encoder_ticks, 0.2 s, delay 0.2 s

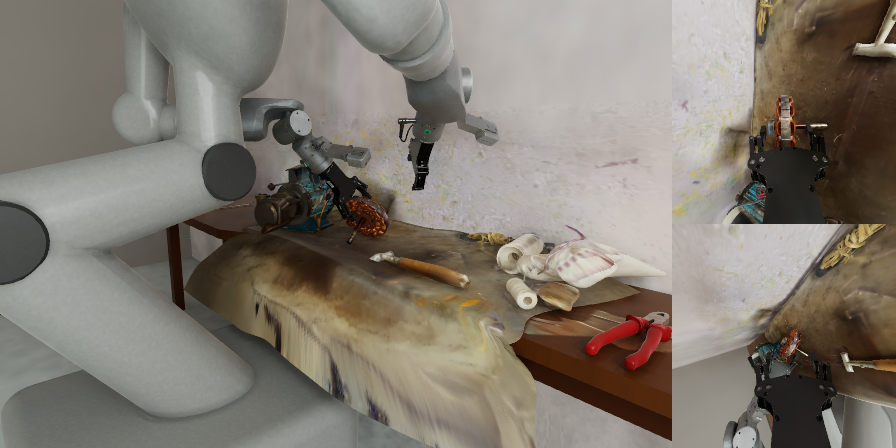R joints -4 52 -24 -106 127 25 -26, 395 -160 190, 48 62 -62, -35 -52 -78, 69. L joints 4 10 42 -97 61 40 -34, 387 9 91, 63 -22 -74, -77 -21 -60, 69. Camera -341 -796 283, 62 76 -21, 78 -63 0
2001,2638,1776,840,3488,2337,1757,69,2097,2164,2524,946,2737,2502,1666,69

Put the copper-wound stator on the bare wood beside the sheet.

2001,2638,1776,840,3488,2337,1757,69,2087,2156,2517,967,2728,2491,1669,30
